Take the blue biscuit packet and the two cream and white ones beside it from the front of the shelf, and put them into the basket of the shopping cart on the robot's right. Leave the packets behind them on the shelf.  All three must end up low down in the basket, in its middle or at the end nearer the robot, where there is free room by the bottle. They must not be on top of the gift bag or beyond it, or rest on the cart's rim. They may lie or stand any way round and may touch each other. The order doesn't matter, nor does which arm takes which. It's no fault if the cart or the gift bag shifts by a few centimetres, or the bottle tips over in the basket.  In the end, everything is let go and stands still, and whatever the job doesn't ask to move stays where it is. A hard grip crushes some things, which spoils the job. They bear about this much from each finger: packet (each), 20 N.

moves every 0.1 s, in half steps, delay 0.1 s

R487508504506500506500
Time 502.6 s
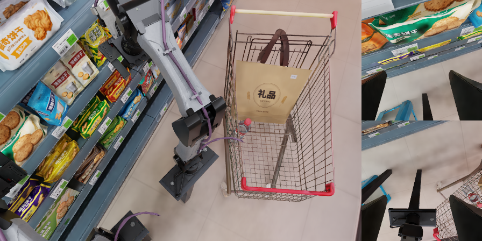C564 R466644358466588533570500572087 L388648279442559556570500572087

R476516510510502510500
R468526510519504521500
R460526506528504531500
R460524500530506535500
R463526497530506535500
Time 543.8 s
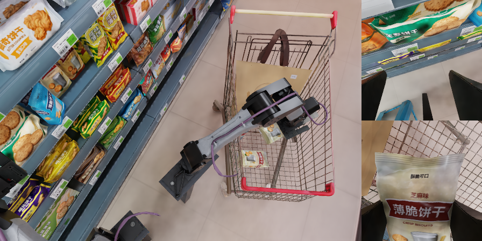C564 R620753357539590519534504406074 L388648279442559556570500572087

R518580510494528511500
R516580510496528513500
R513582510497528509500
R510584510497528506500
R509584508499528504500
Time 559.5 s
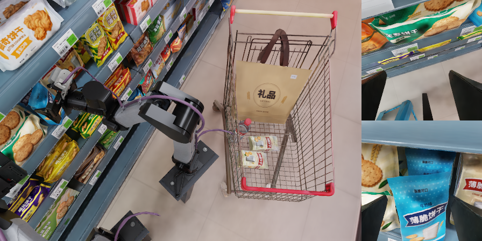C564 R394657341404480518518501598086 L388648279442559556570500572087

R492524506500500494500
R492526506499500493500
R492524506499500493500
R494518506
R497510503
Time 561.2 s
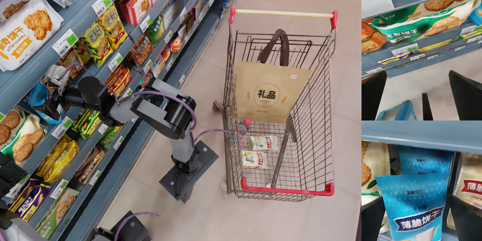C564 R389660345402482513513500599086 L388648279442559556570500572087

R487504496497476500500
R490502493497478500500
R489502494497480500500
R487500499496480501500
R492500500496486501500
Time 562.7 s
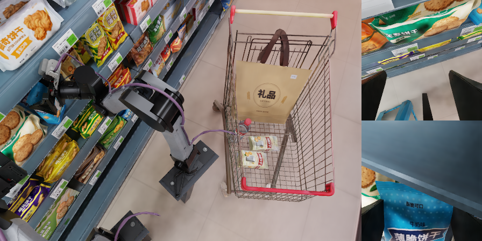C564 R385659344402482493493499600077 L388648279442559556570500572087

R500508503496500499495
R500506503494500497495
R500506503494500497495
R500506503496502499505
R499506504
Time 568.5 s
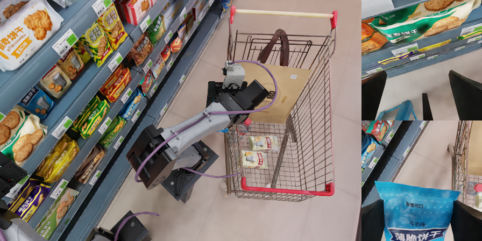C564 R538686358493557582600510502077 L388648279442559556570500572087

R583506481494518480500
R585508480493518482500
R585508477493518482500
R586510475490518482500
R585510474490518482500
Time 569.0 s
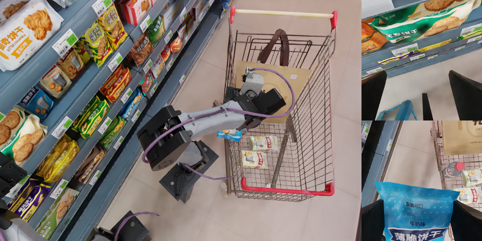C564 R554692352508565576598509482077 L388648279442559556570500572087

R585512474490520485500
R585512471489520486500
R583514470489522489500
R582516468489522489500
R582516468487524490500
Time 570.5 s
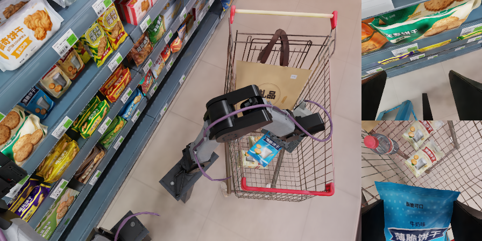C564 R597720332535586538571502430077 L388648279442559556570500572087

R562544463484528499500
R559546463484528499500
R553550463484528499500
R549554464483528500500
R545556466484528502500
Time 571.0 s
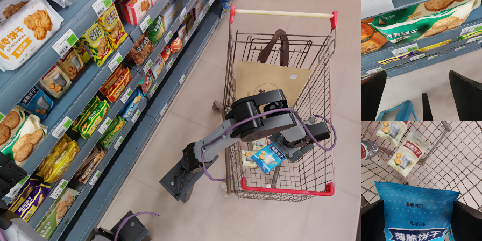C564 R606734325535591521555498417077 L388648279442559556570500572087

R541558467484528502500
R541560467486528500500
R537560469486528500500
R532564470487530501500
R528564472487530501500
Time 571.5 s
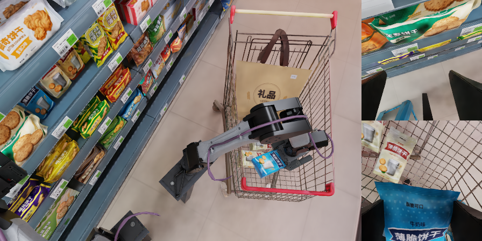C564 R611751320531595507538495408077 L388648279442559556570500572087

R527564473487530501500
R522566474489528500500
R522566474490528499500
R520568477490528499500
R518568479490528496500
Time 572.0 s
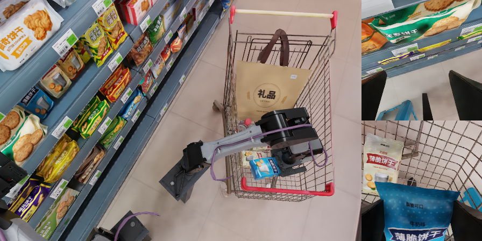C564 R613769315525597495518490402077 L388648279442559556570500572087

R517568480490528493500
R514568480491526492500
R511568480493520493500
R508570480494514494500
R508564483494508494500
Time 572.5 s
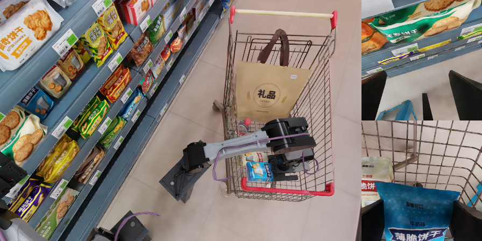C564 R613787313525596487500487401077 L388648279442559556570500572087

R510540487494504494500
R513530490497500494500
R518524493496496493500
R520522491497494494500
R510520490496494496500
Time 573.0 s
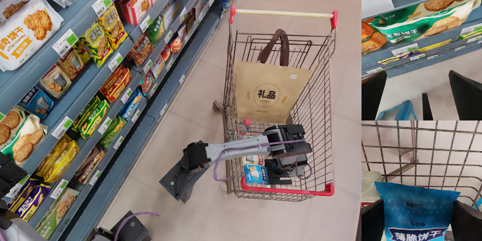C564 R612798311525596485496486401077 L388648279442559556570500572087

R508516491496494496500
R513510493497494494500
R514508494497494494500
R516506493497494494500
R514506494497492497500
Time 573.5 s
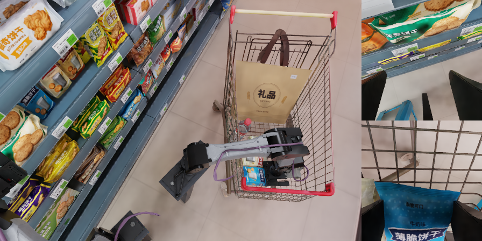C564 R612803311525596485495486401077 L388648279442559556570500572087

R513506493497492497500
R511500494497492497500
R510494496497492497500
R511490497497492497500
R514490497497492497500
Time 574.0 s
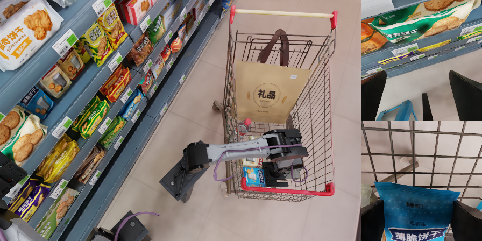C564 R612804310525596485495486401077 L388648279442559556570500572087

R514490497497492497500
R511490497497492497500
R508492497497492497500
R508492497497494497500
R507492499
R506492497
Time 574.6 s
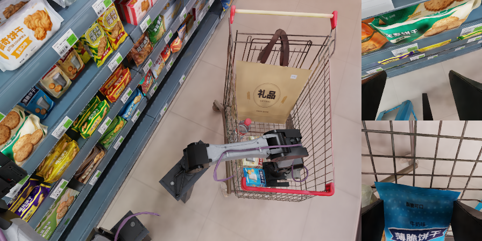C564 R613804310526596485498485401077 L388648279442559556570500572087

R504492499
R504494499
R504494499
R504494499
R503494500
R503494500
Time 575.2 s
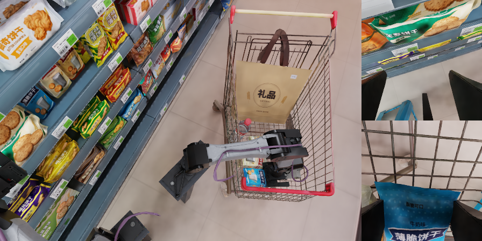C564 R613804310526595485498485401077 L388648279442559556570500572087

R504494501
R507492501
R509492503
R509492503
R507494504
R506494503
R503498503
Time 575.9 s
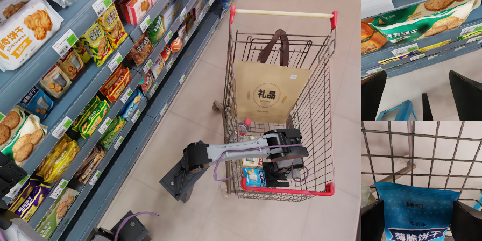C564 R613804310526595484498484401077 L388648279442559556570500572087

hold
hold
hold
R499502501501500501514
R499502501500500500510
R500500503501500499507
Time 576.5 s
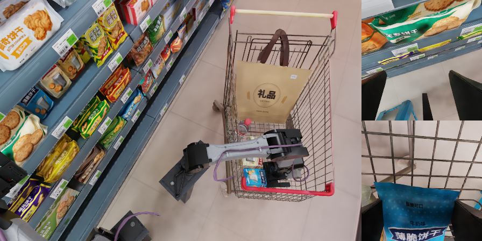C564 R613803310527595484498484401086 L388648279442559556570500572087

hold
hold
hold
hold
hold
R497494503
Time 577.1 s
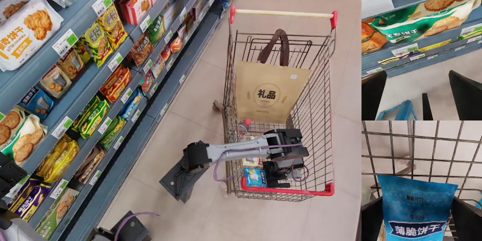C564 R613803310527595484498484401086 L388648279442559556570500572087

R496486504
R493470507
R492458509
R492436511
R492420514
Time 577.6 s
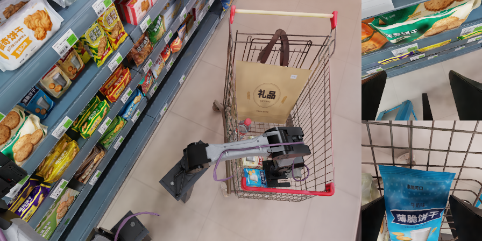C564 R611797309526595484498484401086 L388648279442559556570500572087

R493394521501498496500
R493376527501496496500
R495366534504492493500
R499366541508492491500
R495372551511490491500
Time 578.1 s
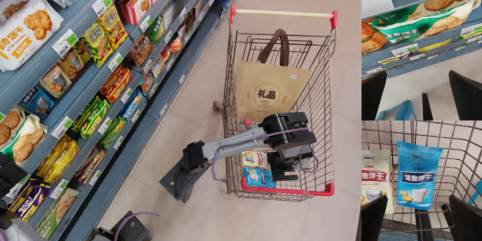C564 R611769314532594487501486401086 L388648279442559556570500572087

R492380562511490491500
R489388576513488493500
R489390585514490491500
R489394591514490491500
R489396593514492491500
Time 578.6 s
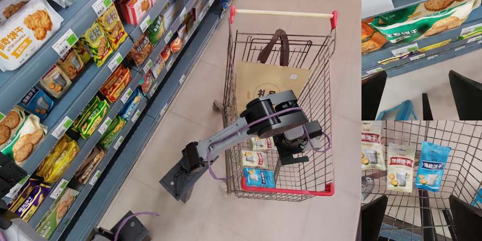C564 R611742328541591497509493401086 L388648279442559556570500572087

R491402598511492491500
R495402602511494491500
R506414590510496490500
R513422578508500489500
R512454545504502493500
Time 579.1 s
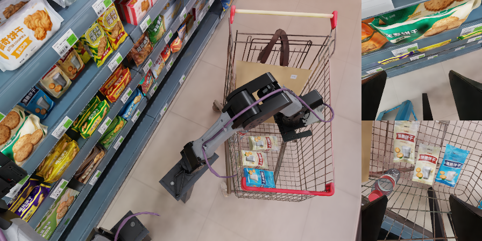C564 R608723347545589506517498401086 L388648279442559556570500572087

R510478521501504496500
R510492507
R511494503
R511494503
R511494503
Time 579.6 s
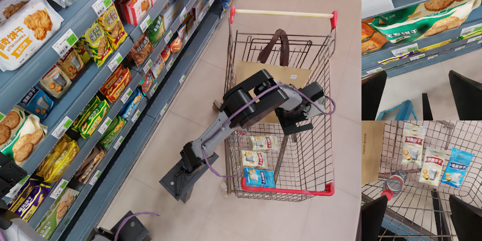C564 R608721349546589507516499401086 L388648279442559556570500572087

R509496503
R504502501
R501506501
R500506500
R497508500
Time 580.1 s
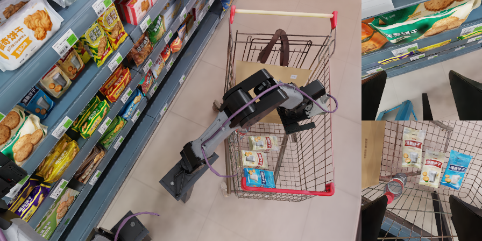C564 R610719349548588506515499401086 L388648279442559556570500572087

R497510500
R497508500
R497508500
R497508500
R497508500
R499508499
R499506499
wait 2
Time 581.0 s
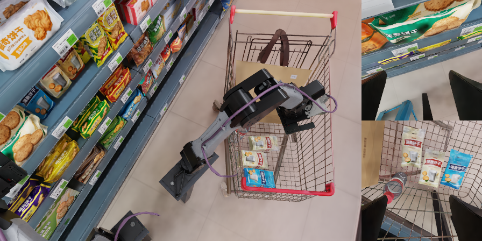C564 R609720349547588505515498401086 L388648279442559556570500572087

hold
hold
hold
hold
hold
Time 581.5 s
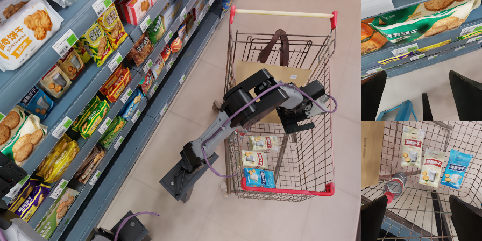C564 R609720349547588505515498401086 L388648279442559556570500572087

hold
hold
hold
hold
hold
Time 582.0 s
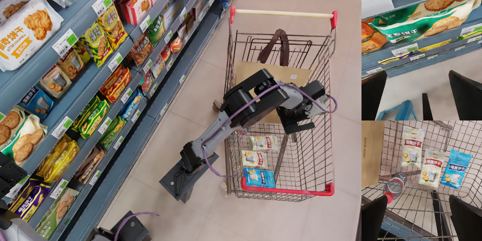C564 R609720349547588505515498401086 L388648279442559556570500572087

hold
hold
hold
hold
hold
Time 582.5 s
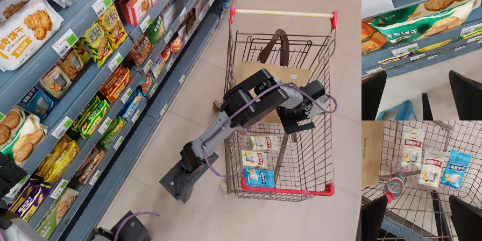C564 R609720349547588505515498401086 L388648279442559556570500572087

done
